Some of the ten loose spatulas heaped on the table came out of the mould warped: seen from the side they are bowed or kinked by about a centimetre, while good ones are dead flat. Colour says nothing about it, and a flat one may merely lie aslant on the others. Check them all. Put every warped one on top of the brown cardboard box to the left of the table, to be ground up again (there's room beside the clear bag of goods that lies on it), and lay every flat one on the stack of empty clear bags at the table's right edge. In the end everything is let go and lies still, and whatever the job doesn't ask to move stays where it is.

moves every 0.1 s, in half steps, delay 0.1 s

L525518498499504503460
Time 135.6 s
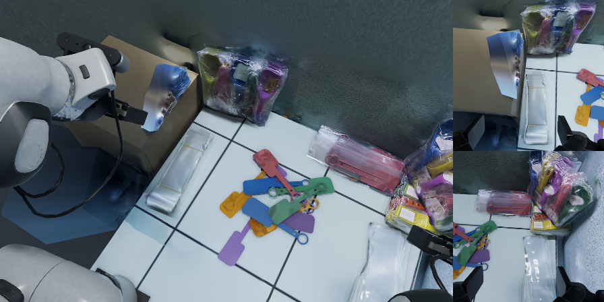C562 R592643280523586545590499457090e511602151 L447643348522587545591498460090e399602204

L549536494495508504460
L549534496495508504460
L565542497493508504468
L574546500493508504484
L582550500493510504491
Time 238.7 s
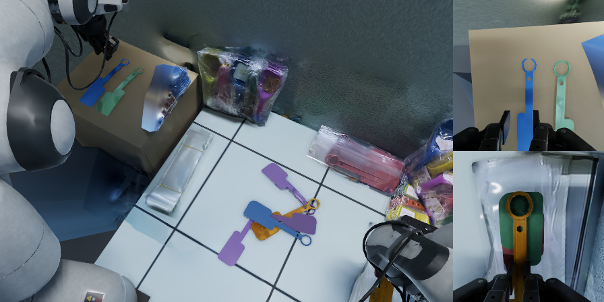C562 R606733279495600497591503459014e557578225 L408679422490599510586514451032e424584299

R499504492
R499504492
R499506490
R497504491
R497502491
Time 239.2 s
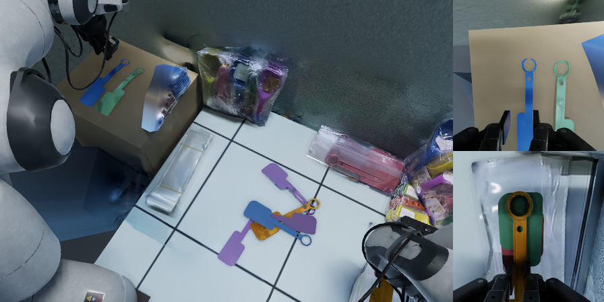C562 R606734279496600498592503460014e557578225 L408679422490599510586514451032e424584299

R499500496
hold
hold
hold
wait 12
R500496500500500500519
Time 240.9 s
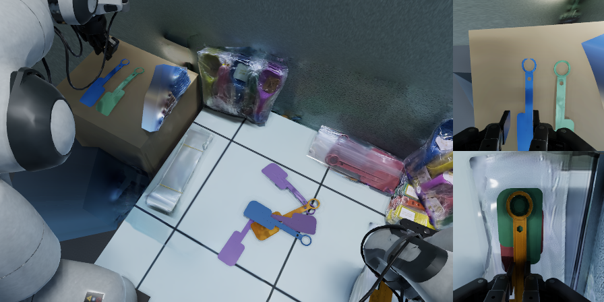C562 R606734278496600498592503460014e557578225 L408679422490599510586514451032e424584299

R500498500500500500519
R499498498500500500519
R499500498500500500508
hold
hold
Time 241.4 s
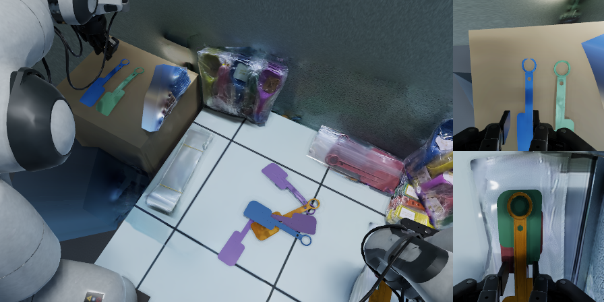C562 R606733278496600499592503460033e555578223 L408679422490599510586514451032e424584299

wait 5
R490472501
R483444506
R460438518500484500505
R437440527500468500505
R419462536501456497505
R407484538499448498500
R407502536499444498500
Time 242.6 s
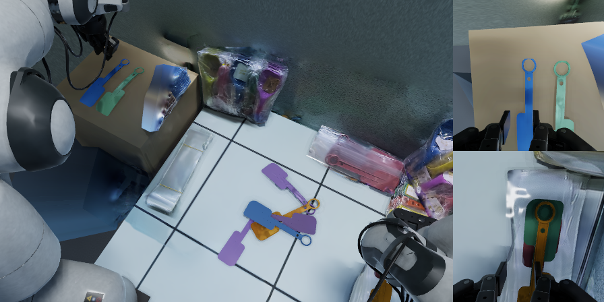C562 R597725284496600500597504477038e551576218 L408679422490599510586514451032e424584299

R410510534499444496500
R415512535499444496500
R416512539501444496500
R419512542503442495500
R420512544503442495500
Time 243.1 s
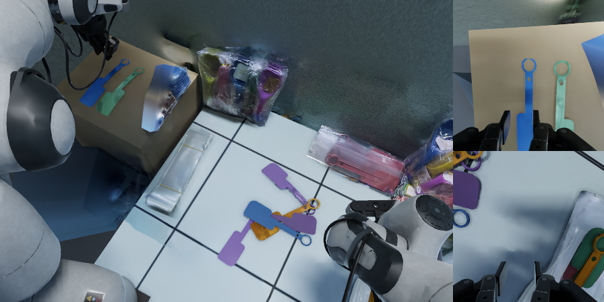C562 R581726291496600498599504511038e548576218 L408679422490599510586514451032e424584299

R420514544503444495500
R420518544503444495500
R420520544501444496500
R420524544501442496500
R419528546501442496500
